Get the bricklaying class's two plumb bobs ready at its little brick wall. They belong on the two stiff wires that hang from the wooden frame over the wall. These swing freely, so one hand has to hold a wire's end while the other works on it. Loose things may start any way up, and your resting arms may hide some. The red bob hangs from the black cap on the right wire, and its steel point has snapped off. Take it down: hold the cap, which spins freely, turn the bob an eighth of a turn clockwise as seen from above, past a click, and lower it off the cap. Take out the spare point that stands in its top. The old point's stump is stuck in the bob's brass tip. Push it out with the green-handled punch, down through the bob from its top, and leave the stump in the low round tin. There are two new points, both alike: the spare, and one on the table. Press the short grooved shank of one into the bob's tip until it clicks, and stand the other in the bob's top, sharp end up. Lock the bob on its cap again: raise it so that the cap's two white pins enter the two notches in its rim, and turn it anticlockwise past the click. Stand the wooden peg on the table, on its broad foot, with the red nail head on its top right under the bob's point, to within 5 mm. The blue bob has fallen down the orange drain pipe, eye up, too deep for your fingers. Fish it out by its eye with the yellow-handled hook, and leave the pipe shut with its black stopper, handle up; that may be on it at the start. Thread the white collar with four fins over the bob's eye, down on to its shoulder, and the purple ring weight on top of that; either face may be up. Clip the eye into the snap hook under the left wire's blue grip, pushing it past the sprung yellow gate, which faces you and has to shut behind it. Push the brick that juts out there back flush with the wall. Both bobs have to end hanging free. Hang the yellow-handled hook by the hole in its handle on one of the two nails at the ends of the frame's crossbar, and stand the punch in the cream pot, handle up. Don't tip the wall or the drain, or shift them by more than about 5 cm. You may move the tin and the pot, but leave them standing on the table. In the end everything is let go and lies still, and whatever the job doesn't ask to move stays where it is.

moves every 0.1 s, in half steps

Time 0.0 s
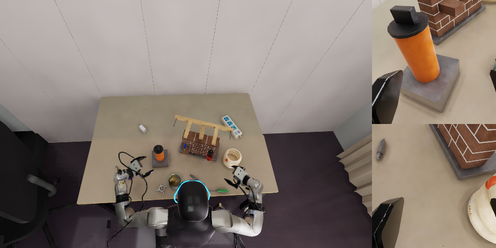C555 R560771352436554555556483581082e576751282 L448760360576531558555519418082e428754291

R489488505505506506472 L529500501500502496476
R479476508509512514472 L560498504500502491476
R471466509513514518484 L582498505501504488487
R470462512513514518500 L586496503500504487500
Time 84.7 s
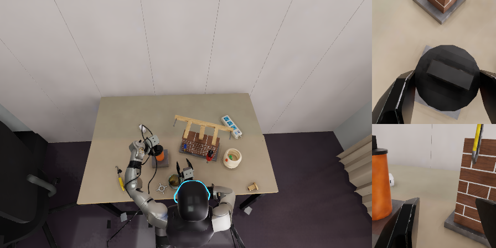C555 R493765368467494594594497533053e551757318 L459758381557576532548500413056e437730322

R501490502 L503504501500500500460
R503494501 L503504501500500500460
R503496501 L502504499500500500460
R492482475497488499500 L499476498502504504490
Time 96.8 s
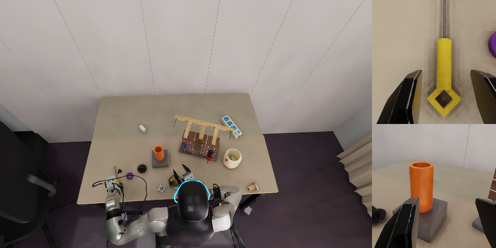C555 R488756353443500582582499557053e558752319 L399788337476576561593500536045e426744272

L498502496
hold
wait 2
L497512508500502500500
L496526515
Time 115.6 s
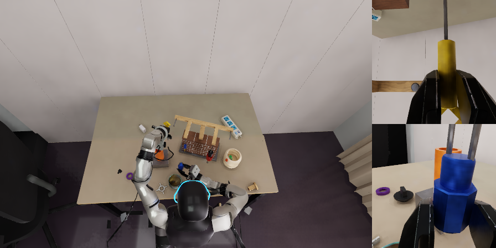C555 R489764358413500550550499587030e565749315 L474716391525565572405501533016e453698321

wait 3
L515512495
L530526492
L547532491
L551530491
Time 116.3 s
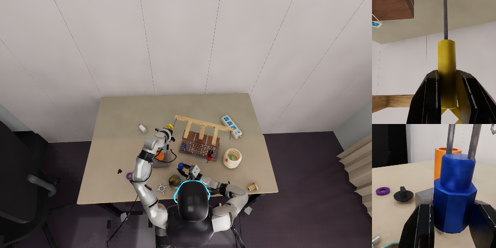C555 R489764358413500550550499587030e565749315 L478722389523566571405498533016e451700322

L534516492
L520502499502500495490
L507494505
L503494512
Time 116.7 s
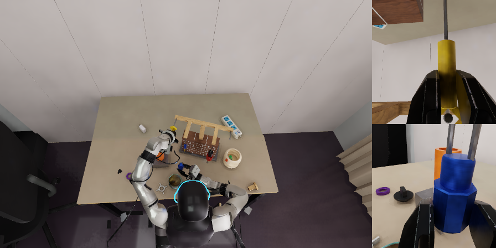C555 R489764358413500550550498587030e565749315 L481723389524566571406499533016e451701322

L502494514
L502496517
L500498518
L499498521
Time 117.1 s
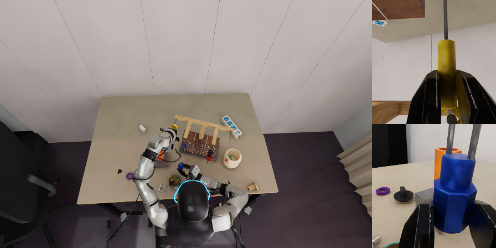C555 R489764358413500550550499587030e565749315 L483723391525566571406500534016e453701324

L499498521
L499496521
L498496519
L496496520
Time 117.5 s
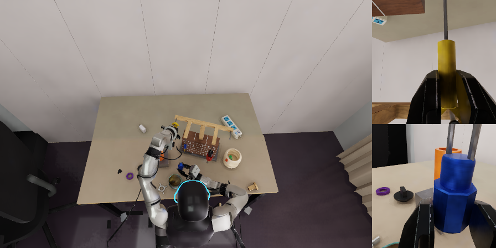C555 R489764358413500550550499587030e565749315 L484723395525566571406500534016e458701326

L495496518
L494494514
L491500509
L492504506
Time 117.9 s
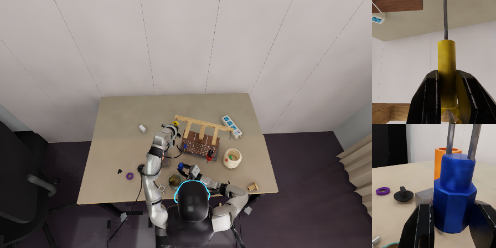C555 R489764358413500550550499587030e565749315 L484723397525566571406500534016e461701327

L495504504
L494500505
L495500503
L495500503
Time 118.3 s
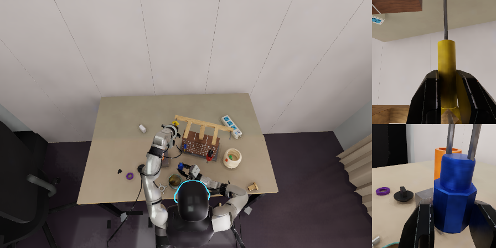C555 R489764358413500550550499587030e565749315 L484724397525566571406500534016e461701327

L496500502
L495498503
L496498502
hold
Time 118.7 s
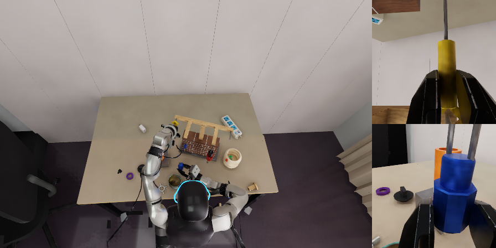C555 R489764358413500550550499587030e565749315 L483724397524565572405499533016e461701327

hold
hold
hold
L500500500500500500521
L500500500500500500521
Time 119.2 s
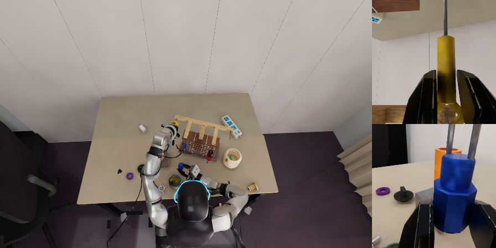C555 R489764358413500550550499587030e565749315 L483724397524565572405500532020e461701327

L500500500500500500516
hold
hold
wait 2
L493484477499498498500
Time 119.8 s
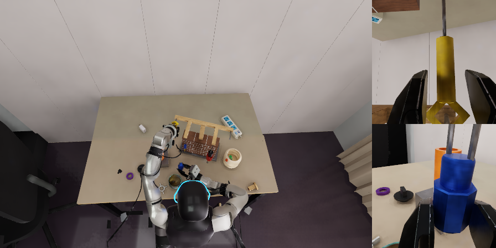C555 R489764358413500550550499587030e565749315 L483723397524565572405500532035e460701326

L484466452
L493470452496500500500
L505508451485494496525
L499542452476482492525
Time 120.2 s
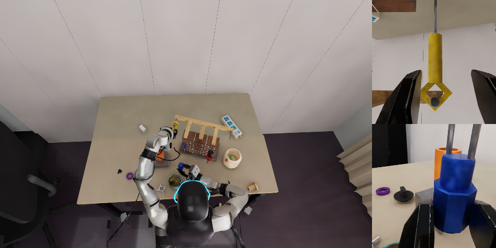C555 R489764358413500550550499587030e565749315 L478721390520568571403503525052e453700323

L498556445471476485513
L503556447470474483500
L502558448468474484500
L497564448468472484500
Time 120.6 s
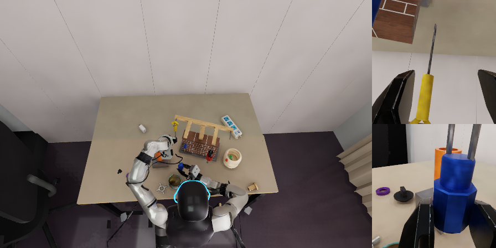C555 R489764358413500550550499587030e565749315 L476731381515577561401514506059e445703321

L495564449468472484500
L495564449469470486500
L494562450469470486500
L492564451469470486500
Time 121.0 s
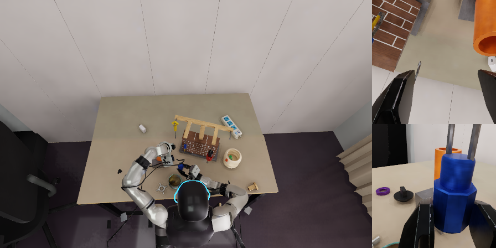C555 R489764358413500550550499587030e565749315 L474741373511587549404522483059e440706318

L492562451468470484500
L492562451471470485500
L492562451471470485500e476526492
L491562449469470486500e478528491
